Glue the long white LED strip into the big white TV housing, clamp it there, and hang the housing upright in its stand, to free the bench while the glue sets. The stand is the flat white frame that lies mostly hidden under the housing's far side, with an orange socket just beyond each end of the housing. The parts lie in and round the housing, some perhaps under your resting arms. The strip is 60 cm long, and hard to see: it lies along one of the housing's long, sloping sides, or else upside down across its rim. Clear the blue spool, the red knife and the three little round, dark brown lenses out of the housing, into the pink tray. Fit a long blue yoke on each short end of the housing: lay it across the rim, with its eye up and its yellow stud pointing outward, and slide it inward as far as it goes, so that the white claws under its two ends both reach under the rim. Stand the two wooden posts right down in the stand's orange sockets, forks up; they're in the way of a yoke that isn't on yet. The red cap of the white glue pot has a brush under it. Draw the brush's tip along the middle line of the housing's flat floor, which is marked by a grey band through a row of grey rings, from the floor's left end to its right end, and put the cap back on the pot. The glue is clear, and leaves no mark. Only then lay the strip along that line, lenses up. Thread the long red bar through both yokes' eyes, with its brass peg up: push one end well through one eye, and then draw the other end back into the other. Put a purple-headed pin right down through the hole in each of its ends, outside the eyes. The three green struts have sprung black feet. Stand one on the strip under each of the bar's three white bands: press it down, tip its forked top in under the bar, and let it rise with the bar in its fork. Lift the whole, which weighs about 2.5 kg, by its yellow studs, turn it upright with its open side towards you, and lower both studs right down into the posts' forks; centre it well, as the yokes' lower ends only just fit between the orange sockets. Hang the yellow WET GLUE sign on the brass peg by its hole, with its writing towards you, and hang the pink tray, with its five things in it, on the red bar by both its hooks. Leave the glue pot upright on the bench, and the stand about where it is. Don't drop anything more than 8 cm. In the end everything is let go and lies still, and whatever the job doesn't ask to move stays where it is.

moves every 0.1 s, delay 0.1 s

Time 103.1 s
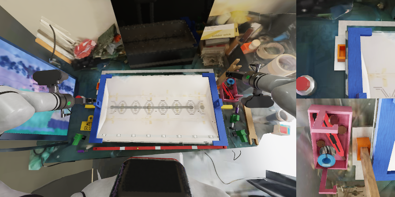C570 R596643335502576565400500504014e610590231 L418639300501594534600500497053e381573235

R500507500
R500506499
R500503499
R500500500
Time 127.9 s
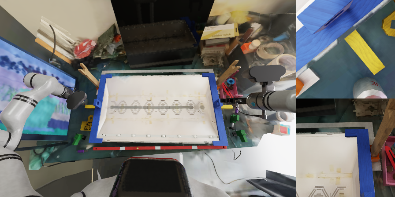C570 R587637294500594534600501498053e612586227 L381669316480596518433500426032e391579251

R543484472 L499466502
R542486472 L502475502500497499490
R537488475 L504483501501494498490
R527491481 L511489501502487497490
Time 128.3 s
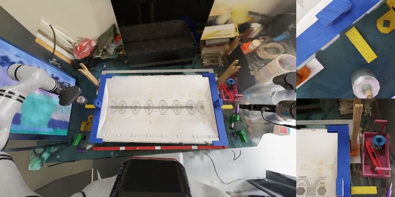C570 R603631284500594535600500499053e616582215 L382659316480597517437501423032e390573251

R520493486 L515489501503482496490
R510497492 L522488502505477494490
R504500496 L524487501506473493490
L525485501506472493490
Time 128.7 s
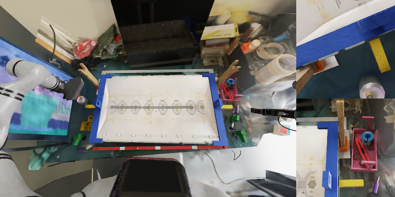C570 R608629280501594534600500497053e617580210 L389655316482597517468511406032e390573252

L525485501506471493490
L526485502506471493490e504506504
L527486501506472493490e505508505
Re501496497 L533488499507472493490
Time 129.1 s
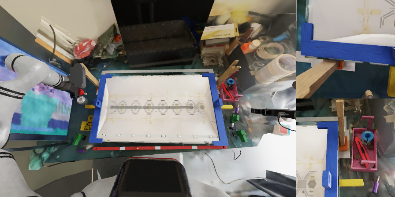C570 R608629280501594534600500497053e617580210 L398649317484597519508520402032e392573253

Re501496497 L536488499507472493490
L539488498507473494490
L541488496507472494490
L543492492507472494490
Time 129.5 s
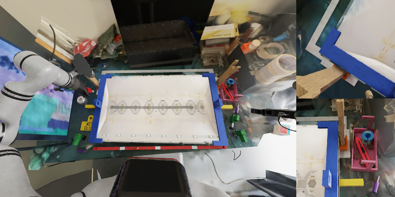C570 R608629280501594534600500498053e617579209 L412644315484596522551527419032e395576256

L542496489507472495490
L536505483506473496490
L529513478506473497490
L516527473504473498490
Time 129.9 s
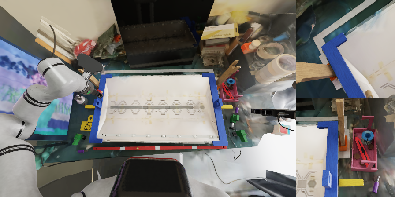C570 R608629280501594534600500497053e617579209 L428644309480595525586529458032e402583260

L509537472504473498490
L502543475503477498490
L502543479502483498490e502523486
L501533485501488498490e499513490
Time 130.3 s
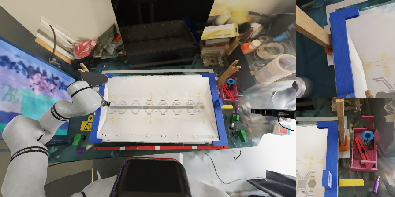C570 R608629280501594534600500497053e617579209 L429658300474594523595529488032e406594258

L501523491501492499490
L501512496500495499490
L502505497
hold
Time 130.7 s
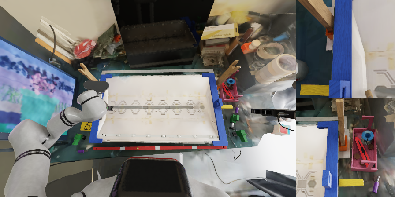C570 R608629280501594534600500497053e617579209 L429666297473594521596528498032e406597255

hold
hold
L501503500500501500490
L500506500
L499506500
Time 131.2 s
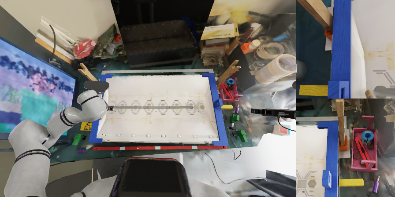C570 R608629280501594534600500497053e617579209 L429666297474594521596527498032e406598254

L499506500500500501490
L500506500
L501505499
L500504499
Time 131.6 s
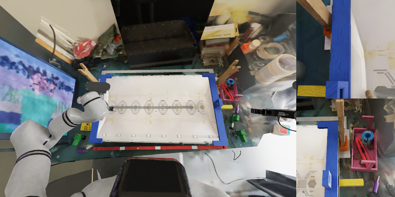C570 R608629280501594534600500497053e617579209 L429669297473594521596528497032e406599254

L500503500
L500503500
L500503500
L500504499e499497501
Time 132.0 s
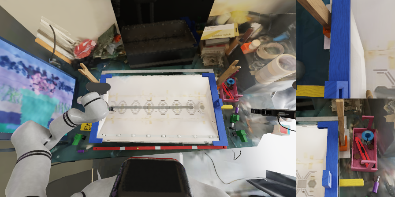C570 R608629280501594534600500497053e617579209 L429670297473594521596528498032e406599254

L500504500e499497502
L500503501
L500500500
hold
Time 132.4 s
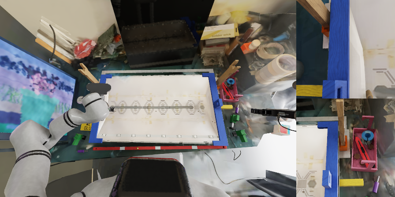C570 R608629280501594534600500497053e617579209 L429670297473594521596528498032e406598254

L500499500
L500498499
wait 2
L513500500500500497506
L526500500500500494500
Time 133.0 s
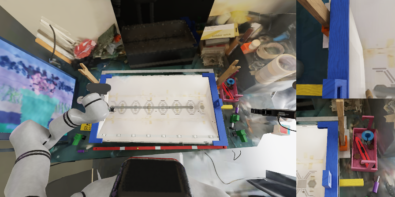C570 R608629280501594534600500497053e617579209 L430670296474594521596527498032e407599254

L535500499500500492500
L537500499500500491500
L538500498500501492500
L538500499500501493500
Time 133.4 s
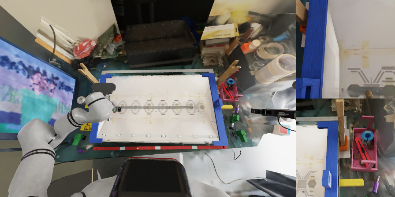C570 R608629280501594534600500497053e617579209 L442670296483596520598518498032e410600256

L538500499500501494500
L537501499500500495500
L537501499500500496500
L536500498
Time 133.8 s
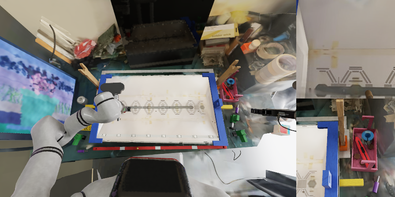C570 R608629280501594534600500497053e617579209 L456670296490597521599510499032e418602258

L539500498
L539500498
L538500498
L538501498
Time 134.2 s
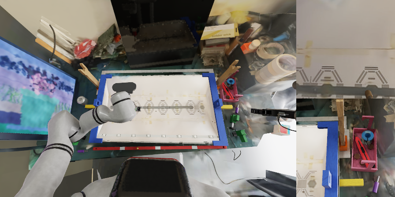C570 R608629280501594534600500497053e617579209 L470670295492598520600509499032e429603262

L538501498
L542500497
L548500497500503497500
L543500497e530488508
